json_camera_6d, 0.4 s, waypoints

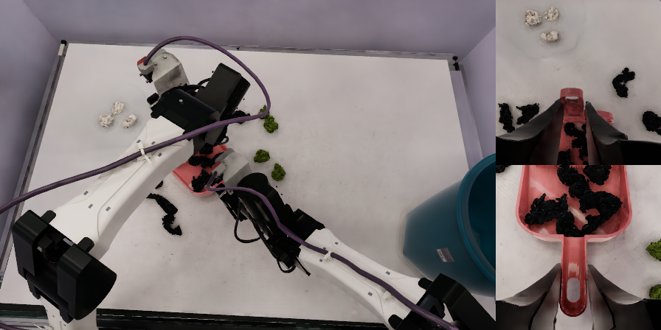R -37 59 725, -56 -38 74, 74 -64 23, 25. L -158 -106 671, -59 -39 71, 72 -65 24, 21. Camera 763, 1 -34 -94
{"right": {"position": [-0.037, 0.059, 0.725], "rotation": [-0.384, -0.674, -0.631, 0.738, -0.635, 0.229], "gripper": 0.025}, "left": {"position": [-0.158, -0.106, 0.671], "rotation": [-0.365, -0.658, -0.659, 0.724, -0.645, 0.244], "gripper": 0.021}}

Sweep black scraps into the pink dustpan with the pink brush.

{"right": {"position": [-0.036, 0.054, 0.707], "rotation": [-0.374, -0.671, -0.641, 0.743, -0.630, 0.226], "gripper": 0.000}, "left": {"position": [-0.174, -0.134, 0.637], "rotation": [-0.339, -0.653, -0.677, 0.744, -0.627, 0.232], "gripper": 0.000}}
